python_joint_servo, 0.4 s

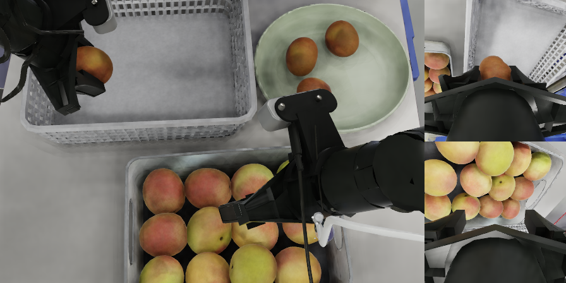R joints 33 83 -60 26 46 -2, 247 -43 129, 20 51 -84, -44 81 39, 79. L joints -9 106 -95 -18 68 69, 414 165 140, 23 -34 -91, 95 30 13, 41. Camera 3 1 726, 47 2 -88, 1 -100 -2
right.servo_j([0.578, 1.451, -1.040, 0.447, 0.801, -0.035])
right.gripper.move(0.079)
left.servo_j([-0.165, 1.854, -1.661, -0.320, 1.182, 1.210])
left.gripper.move(0.041)

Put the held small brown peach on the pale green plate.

right.servo_j([0.430, 1.498, -1.100, 0.716, 0.881, -0.134])
right.gripper.move(0.080)
left.servo_j([-0.246, 1.792, -1.534, -0.547, 1.086, 1.159])
left.gripper.move(0.036)
